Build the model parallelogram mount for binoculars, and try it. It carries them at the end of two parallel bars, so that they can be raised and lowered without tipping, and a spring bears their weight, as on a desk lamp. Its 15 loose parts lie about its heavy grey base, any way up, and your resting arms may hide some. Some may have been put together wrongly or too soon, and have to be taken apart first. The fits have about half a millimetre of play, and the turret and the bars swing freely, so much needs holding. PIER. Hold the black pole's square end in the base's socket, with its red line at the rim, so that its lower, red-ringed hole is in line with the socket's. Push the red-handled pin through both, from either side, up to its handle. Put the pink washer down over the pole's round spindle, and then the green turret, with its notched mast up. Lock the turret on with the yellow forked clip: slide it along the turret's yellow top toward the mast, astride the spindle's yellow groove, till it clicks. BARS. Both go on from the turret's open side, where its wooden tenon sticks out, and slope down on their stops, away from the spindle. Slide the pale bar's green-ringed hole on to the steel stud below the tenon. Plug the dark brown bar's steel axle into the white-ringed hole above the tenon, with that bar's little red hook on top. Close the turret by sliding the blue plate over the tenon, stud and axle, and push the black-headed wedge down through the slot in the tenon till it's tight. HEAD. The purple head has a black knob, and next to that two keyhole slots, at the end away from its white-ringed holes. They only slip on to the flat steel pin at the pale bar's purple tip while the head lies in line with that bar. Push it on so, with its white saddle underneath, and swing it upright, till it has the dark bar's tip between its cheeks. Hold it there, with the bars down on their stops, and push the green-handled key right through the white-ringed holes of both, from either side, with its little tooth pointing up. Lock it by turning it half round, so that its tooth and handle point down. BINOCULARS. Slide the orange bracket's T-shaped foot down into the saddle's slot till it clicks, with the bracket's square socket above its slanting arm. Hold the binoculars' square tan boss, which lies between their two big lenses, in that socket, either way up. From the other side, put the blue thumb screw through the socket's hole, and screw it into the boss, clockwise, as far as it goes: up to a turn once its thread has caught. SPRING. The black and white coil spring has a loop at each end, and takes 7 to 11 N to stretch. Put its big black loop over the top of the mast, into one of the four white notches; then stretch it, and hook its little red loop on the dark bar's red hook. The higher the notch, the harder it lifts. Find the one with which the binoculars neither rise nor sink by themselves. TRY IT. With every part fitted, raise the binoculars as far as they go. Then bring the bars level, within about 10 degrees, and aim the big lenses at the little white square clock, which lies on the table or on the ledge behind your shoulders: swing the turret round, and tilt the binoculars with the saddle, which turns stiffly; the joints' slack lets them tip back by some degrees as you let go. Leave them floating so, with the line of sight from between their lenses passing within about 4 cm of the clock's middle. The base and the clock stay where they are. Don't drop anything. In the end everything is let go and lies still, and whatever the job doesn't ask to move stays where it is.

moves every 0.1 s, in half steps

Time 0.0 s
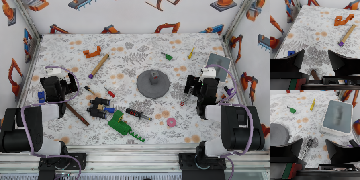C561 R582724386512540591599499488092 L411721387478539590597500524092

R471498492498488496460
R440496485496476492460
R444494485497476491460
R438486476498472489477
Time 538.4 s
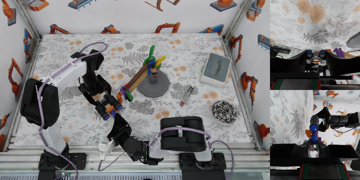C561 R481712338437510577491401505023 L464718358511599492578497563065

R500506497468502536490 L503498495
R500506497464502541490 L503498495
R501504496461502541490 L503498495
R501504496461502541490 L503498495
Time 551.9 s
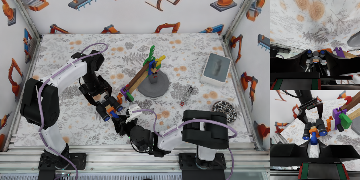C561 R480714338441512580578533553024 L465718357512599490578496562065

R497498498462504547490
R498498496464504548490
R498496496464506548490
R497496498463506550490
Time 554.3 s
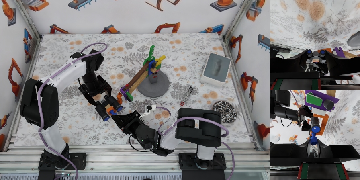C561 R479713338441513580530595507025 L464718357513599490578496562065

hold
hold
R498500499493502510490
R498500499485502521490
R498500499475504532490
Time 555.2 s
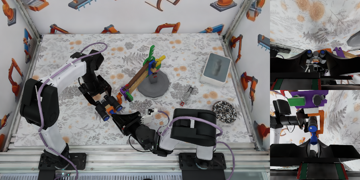C561 R478713337440513579508599489026 L464718357513599491578496562065

R503500500489504516490
R503502500497502505490
hold
hold
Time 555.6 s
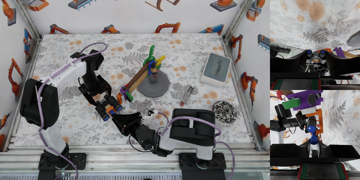C561 R478712337440514579499598482025 L464718357513599491578496562065

R504502501
R504502501505502496490
R503502500505502496490
hold
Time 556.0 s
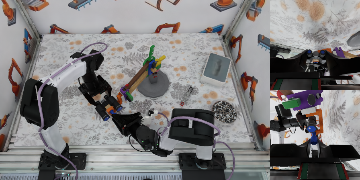C561 R478712337440513579499598483025 L464718357513599491578496562065

hold
R503502502503502495490
R503502502503502495490
R503502502503502495516 L502502501500500500519
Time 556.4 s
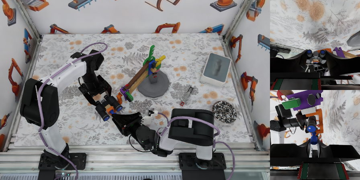C561 R478712337440513579499598483025 L464718357513599490578496562065

R503502502503502495516 L502502501500498500519
R503502502502502497515 L500500500500498500518
R499496502
R496496499
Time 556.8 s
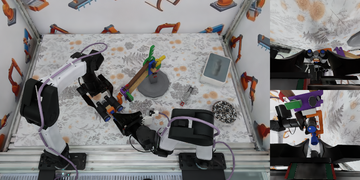C561 R479713338441513580501599484040 L464718357512599490578496562083

R496496499
R496496499
R501498496507498490500
R506502492515498479500
R508500489518496474500 L500492503
R511496484518496474500 L499482504
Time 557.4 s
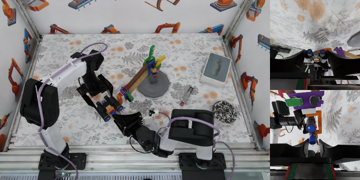C561 R480715337441515580511599490040 L464718357512599490578496562083

R511488484518496478500 L498472503
R513482482518496478500 L498464503
R513482482517496480500 L494456501
R514482483517496480500 L490446500
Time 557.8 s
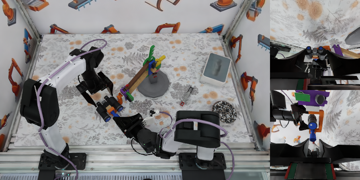C561 R481714334441515579522598498040 L465713358513599491578496562083

R511480484515496486500 L489452495502514497476
R510476482511496491500 L488462489507530493476
R532464493509504487500 L487470484510540490485
R557452506510514482500 L490468486514544488500
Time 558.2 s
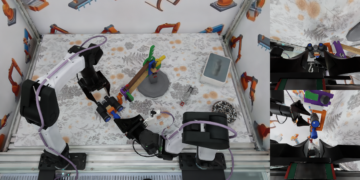C561 R484711332441514580528596504040 L464710358513599491584494554060

R566452514509518480500 L494466488515540486500
R577468519509522470500 L494464488519542484500
R584492520509524460500 L495464487519544484500
R576504517506522460500 L494468488518538485500
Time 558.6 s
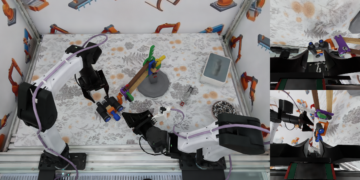C561 R494701335451513586535594505040 L463707357516599494592487537060

R584508520505524457500 L495472487518540485500
R589512523505526455500 L495474487519544484500
R575508518505522462500 L495478487516538484500
R580504522505524462500 L495478487519540484500
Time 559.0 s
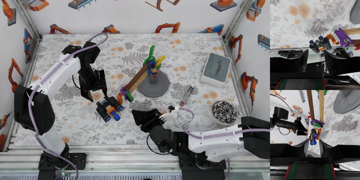C561 R505702338463518591551586503040 L462704355519598497596482521060

R585504525504526459500 L494478488520544485500
R572496523503522468500 L496482492519538487500
R577492529503526468500 L497480493523540484500
R583494531504528463500 L496482492525544486500
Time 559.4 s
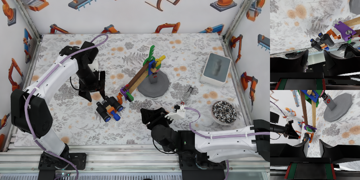C561 R515704341476523594565576499040 L461703353522598498597478503060

R569494526503522471500 L499482494522536486500
R574496527503524468500 L498480499526540484500
R581498530502526465500 L500482497528544485500
R566494524502522472500 L501484498525536486500
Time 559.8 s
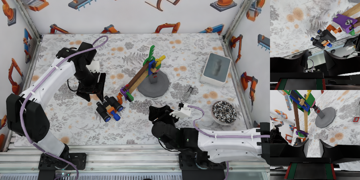C561 R526706345490525596576564491040 L459701352525597501596475485060

R571496528501524471500 L500482500528540485500
R577500529500526468500 L501482498528544485500
R563496525501522474500 L500486500525536486500
R565500526499522470500 L500484500528538485500
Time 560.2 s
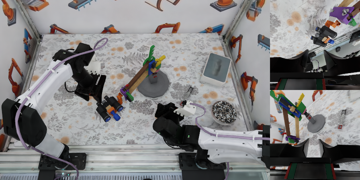C561 R535708348504526596583552482040 L458700350529596503591474468060

R570508529498524467500 L500484500530544485500
R583516538497530459500 L500484500535550485500
R586524538495530455500 L500482500538552485500
R583530538492528455500 L500484500539554486500
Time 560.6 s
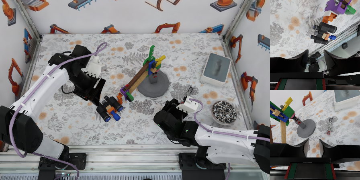C561 R547713354523528593589534469040 L457698348533594507581476447060

R577532539491528457500 L502484501539554486500
R572534543490528459500 L503486502541554487500
R566532546491526460500 L503488502542554485500
R561528550492526463500 L505488503542554485500
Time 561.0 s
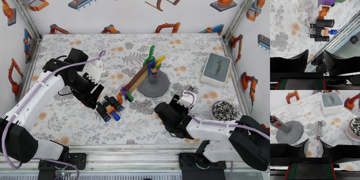C561 R558721360542528586588509454040 L455698346538592511566482427060

R557524552494524464500 L507488505544556487500
R535508537497518476500 L507490507545554488500
R513486526505510489500 L506492509545554488500
R498470520512504501500 L508492510547554489500
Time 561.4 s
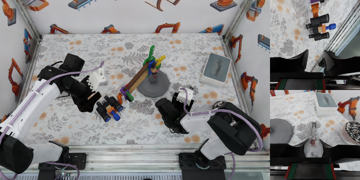C561 R564727364552527581585492448040 L454698344543589515547492412060

R497470518512504504500 L509490511547552489500
R500474514510506502500 L512492511547552489500
R502478511509506504500 L512492511548552490500
R501480508508506503500 L514494512548552490500
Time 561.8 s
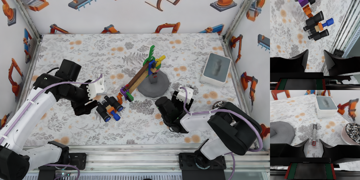C561 R564725365553525581585494447040 L454699343547586518526506404060

R501486506506504502500 L514496512550552491500
R500490503 L514496515551552489500
R502494501 L516496516551550489500
L519496515553550491500
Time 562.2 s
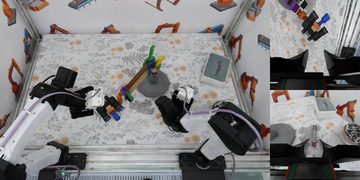C561 R564723366554523581584495446040 L453701341552583521504522403060

L521496515555550492500
L523498516555550492500
L523498519555550492500
L525500520555548492500
